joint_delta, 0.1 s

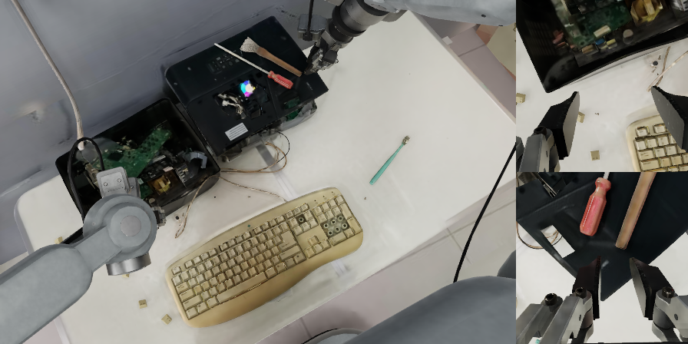R joints -124 -50 52 76 85 -19 -34, 589 -307 220, 23 22 -95, 80 -59 6, 28. L joints -17 -43 74 -114 -133 22 -67, 445 150 167, 31 4 -95, -17 -98 -10, 59. Camera 118 47 1052, 33 -16 -93, -44 -90 0

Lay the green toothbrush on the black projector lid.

R514521446531384586460499 L500500500500500500500501
